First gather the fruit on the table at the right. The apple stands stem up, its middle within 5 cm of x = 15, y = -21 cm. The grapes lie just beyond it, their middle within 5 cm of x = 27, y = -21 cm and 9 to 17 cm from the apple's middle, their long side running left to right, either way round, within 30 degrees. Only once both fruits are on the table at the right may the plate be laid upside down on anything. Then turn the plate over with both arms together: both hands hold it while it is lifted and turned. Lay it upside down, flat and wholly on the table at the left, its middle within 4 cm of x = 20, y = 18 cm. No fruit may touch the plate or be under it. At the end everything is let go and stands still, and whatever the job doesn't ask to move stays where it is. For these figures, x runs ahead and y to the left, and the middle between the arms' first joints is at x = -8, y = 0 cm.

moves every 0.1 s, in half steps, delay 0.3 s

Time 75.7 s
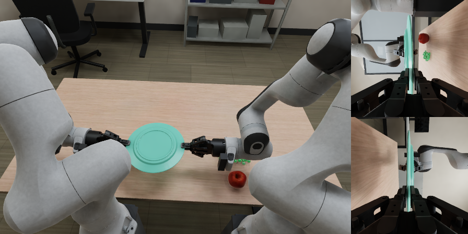C549 R509682370401507507493400501007e599562351 L453684373599508490492600500009e407564354

R482574498502500456491 L485556507510496541490
R480574496504500455491 L485556507512496541490
R480572498504500457490 L485552507513496539490
R480574500504498457490 L485554507513496539490
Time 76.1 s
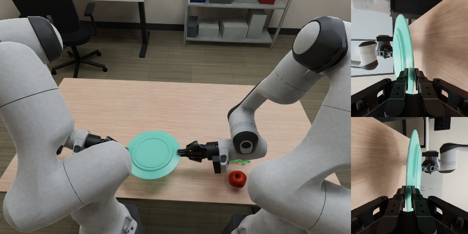C549 R506693369404527506473404505010e592561353 L449696372596528490472596499011e410563356

R484556503505498467490 L489534509513496529490
R484552505506498471490 L489528511512498527490
R485548507506498475490 L491522511512498525490
R485548507506498475490 L491522511512498523490
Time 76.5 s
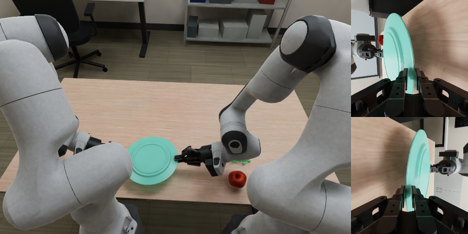C549 R504701367409542506459409507012e585561354 L447705371590542490458591500013e413562357

R487548509504498478490 L493518511510498521490
R487546509504498480490 L493514513510498519490
R487546509504498480490 L493512513512498517490
R487546509504500482490 L493510513512498517490
